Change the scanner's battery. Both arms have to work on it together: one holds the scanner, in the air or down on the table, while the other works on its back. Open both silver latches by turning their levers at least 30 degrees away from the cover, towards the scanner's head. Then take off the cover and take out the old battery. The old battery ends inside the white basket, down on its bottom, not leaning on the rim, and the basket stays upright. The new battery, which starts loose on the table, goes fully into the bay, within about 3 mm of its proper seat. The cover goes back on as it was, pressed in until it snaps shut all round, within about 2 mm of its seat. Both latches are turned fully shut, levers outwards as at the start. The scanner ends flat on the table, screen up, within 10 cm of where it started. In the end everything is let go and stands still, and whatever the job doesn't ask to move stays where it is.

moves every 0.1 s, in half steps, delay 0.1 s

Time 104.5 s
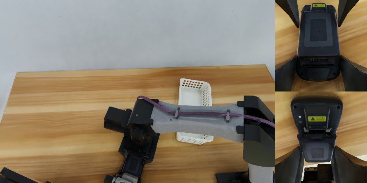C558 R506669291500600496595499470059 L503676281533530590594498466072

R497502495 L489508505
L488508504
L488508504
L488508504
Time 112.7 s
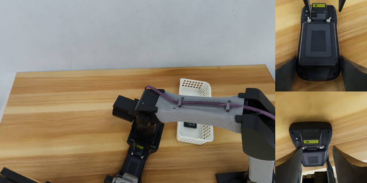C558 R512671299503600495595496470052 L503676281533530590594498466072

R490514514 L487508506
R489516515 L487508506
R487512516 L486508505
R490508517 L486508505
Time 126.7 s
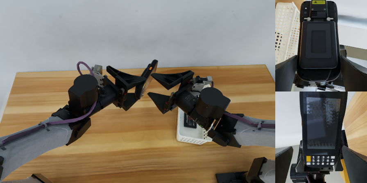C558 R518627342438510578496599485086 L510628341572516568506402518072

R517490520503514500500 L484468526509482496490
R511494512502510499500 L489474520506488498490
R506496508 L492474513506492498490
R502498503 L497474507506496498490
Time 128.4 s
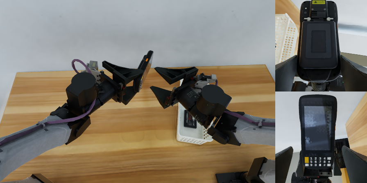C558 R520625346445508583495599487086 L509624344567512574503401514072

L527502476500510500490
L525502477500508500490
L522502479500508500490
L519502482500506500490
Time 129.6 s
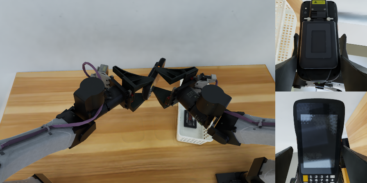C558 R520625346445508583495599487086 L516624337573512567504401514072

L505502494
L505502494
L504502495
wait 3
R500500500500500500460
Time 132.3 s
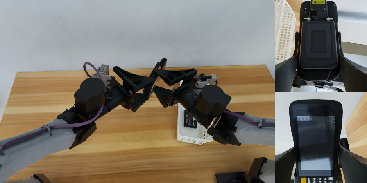C558 R520625346445509583495599486073 L517623337574511567504401512079

L499508498
L500508500
L500504500
L500504500
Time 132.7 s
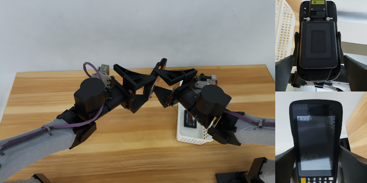C558 R520625346445509583495599486073 L517623337574511567504401513087

L482502486
L468498472
L454496459
L450510454
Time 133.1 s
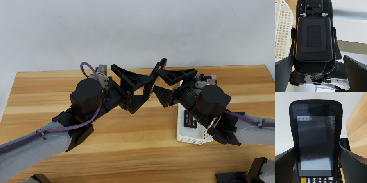C558 R520625346445509583495599486073 L515621335574510567503401512087

L447516457
L447520457
R489514495500498483490 L442520477495494503500
R476526487500494468490 L437516498497486502500
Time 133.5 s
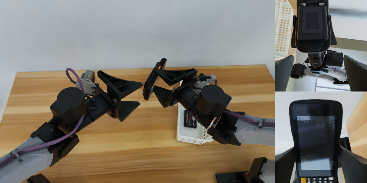C558 R520626345444510582496599485073 L506618327573509568502401511087

R467526484501492460490 L433516513495482503500
R456506482505488462490 L431520517493480505500
R455502485508488463490 L432522519493478505500
R457512488507488461490 L434522517495478503500
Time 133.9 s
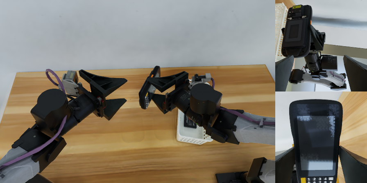C558 R516633342443526578519597482073 L495615329565508576500401511087

R457524488506488457490 L432526519495478503500
R457532488505488455490 L431528520493478505500
R457528488508486455490 L432530519492478503500
R459524490508486455490 L433532516492478503500
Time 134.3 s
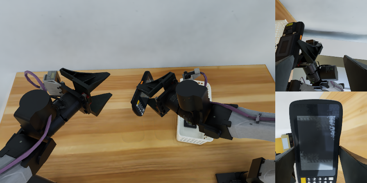C558 R511637339443538573540590484073 L485614332555508583499401510087

R459526490508484455490 L433534516492478503500
R459526490508484455490 L432536519492478503500
R459528490509482457490 L432536519492480503500
R457530488510482456490 L434538517490480503500
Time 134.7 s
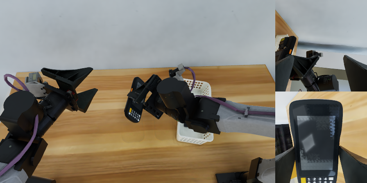C558 R506643336447552567562578489073 L473613335543507590497400509087

R460532489509480454490 L436538516490480503500
R460532489509480454490 L437534515492480503500
R461532491509478454490 L440534516492482503500
R460532489509478454490 L442534514492482503500
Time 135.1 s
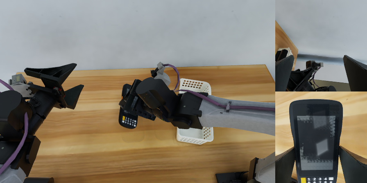C558 R499649332454565560581558500073 L460613339528508596495401509087

R460534489509476454490 L444534515492484503500
R460534489509474454490 L446532514494484502500
R463536489509474454490 L449530514494484502500
R465538488509472454490 L450534516491484501500
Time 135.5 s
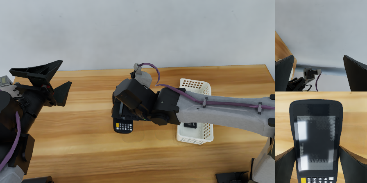C558 R493655329462575554592537512073 L451613340518507598494400508087

R465540488509472454490 L450536516491486501500
R466540487509470454490 L450530516494486502500
R469542490510472459490 L456526514494486502500
R475542493511476463490 L462528512493488500500
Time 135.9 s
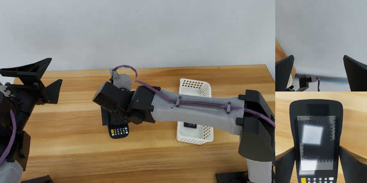C558 R487660326472583549595516527073 L443614343509508599493401508087

R485536496511482470490 L468524510494490502500
R496534501509488479490 L470522509496490501500
R502532503508494484490 L474520509496492501500
R505530504508498487490 L474520509496492501500
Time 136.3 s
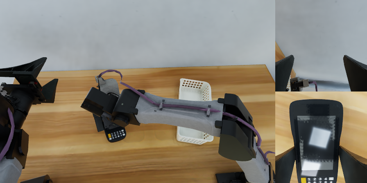C558 R484665324476585547593506536073 L439615344505509600493401509087

R503532505507498490490 L477520509494492502500
R503532505507498490490 L479518508496494501500
R507536503507500490490 L477516506496494501500
R513542501505500487490 L477516506497492502500
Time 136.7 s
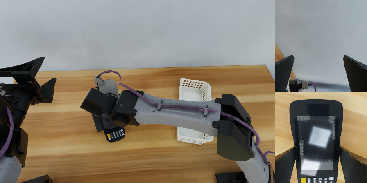C558 R483666325475584547593506537073 L437615344503509600493401509087

R514542500505500487490 L483514507497494502500
R518542497504500485490 L485514506
R520540498506500484490 L486514505
R520540498506500484490 L486514505
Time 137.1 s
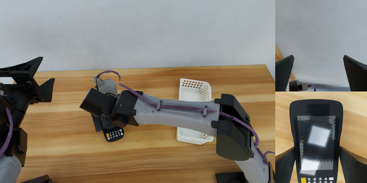C558 R482666325474584548592507538073 L436615345501509600492401509087

R520540498506500484490 L488512504
R520540498504500485490 L488514504
R518536497502500486490 L491512504
R513522498503500490490 L494510502
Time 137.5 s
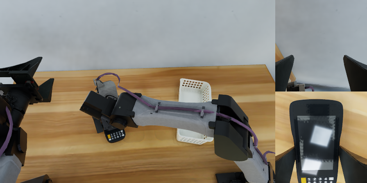C558 R483669325477584549593503538073 L435616345500510600493401510087

R507506500 L496508501
R503496500 L498506501
R501496502 L500504500
R500496500 L502504499
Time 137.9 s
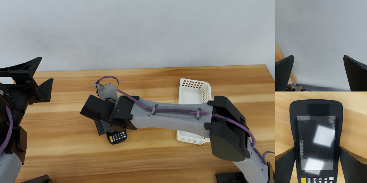C558 R484672325480584550593500538073 L434617346499511599493401511087

L502504499
L502504499
L502504499
L502504499
L502504499
L502504499
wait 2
R501504502
R502510503
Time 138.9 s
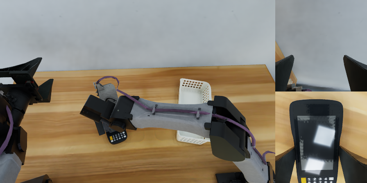C558 R484672325480584550593499538073 L434618346499511599493401511087

R504516502500502500490
R504516502
R501516504
R501520504
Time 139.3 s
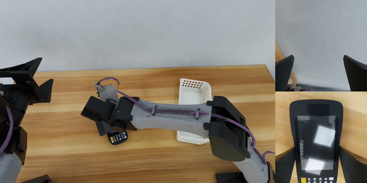C558 R485673325481584550593499538073 L434618346499511599493401511087

R502522503
R503520505
R503516505
R501512504
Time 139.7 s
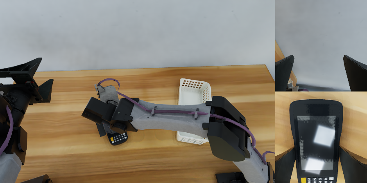C558 R485675325480584550593499538073 L434618345499511599493401511087

R501512504
R501512504
R502512503
R504512502
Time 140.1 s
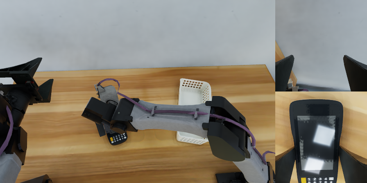C558 R484675325480584550593500538073 L434618345499511599493401511087

R504510502
R502506503
hold
hold
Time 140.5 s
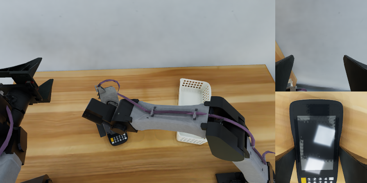C558 R485676325480584550593499538073 L434618345499511599493401511087

R500500503500502500514
R501500502500502500514
R500500500500500500512
hold
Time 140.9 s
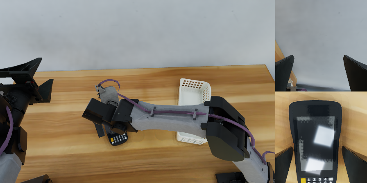C558 R485676325481584551593499537085 L434618345499511599493401511087

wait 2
R499484498
R496466498
R496438498
R488416501
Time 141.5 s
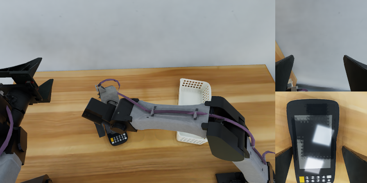C558 R486674325483585551593497537086 L434618345499511599493401511087

R490392500499498506500
R490372500500498507500
R487400499501498512500
R486438500501498512500
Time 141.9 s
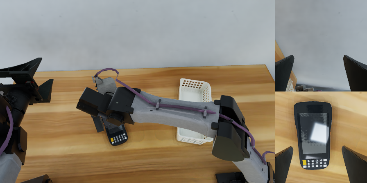C558 R486663325485585550593495537086 L434618345499511599493401511087

R498468497
R498470497
R498470497
R498470497
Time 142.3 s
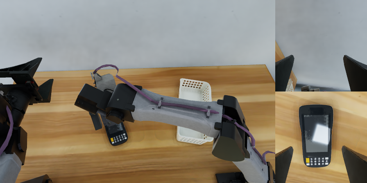C558 R485659325483585550593497537086 L434618345499511599493401511087

R496472498
R496474498
R499478498
R499482498
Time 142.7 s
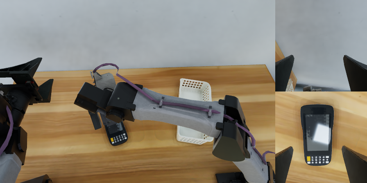C558 R485657325482585550593498537086 L434618345499511599493401511087

R500490500
hold
R500504500
hold
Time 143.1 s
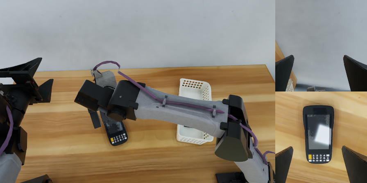C558 R484655325480584550593500538086 L434618345499511599493401511087

hold
hold
R500504500
R500504500
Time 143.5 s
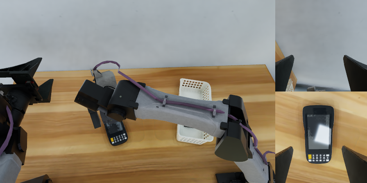C558 R484654325480584550593500538086 L434618345499511599493401511087

R500504500
R500504500
R500504500
R500504500
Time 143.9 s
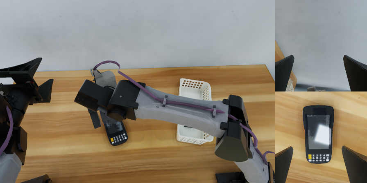C558 R484654325480584550593500538086 L434618345499511599493401511087

R500504500
R500506500
R502506499
R502506499
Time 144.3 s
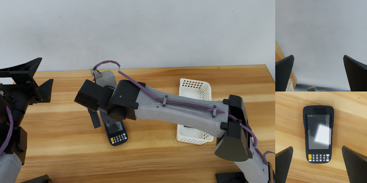C558 R484654325480584550593500538086 L434618345499511599493401511087

R502506499
R503506500
R503506500
R502506499
R502506499
done
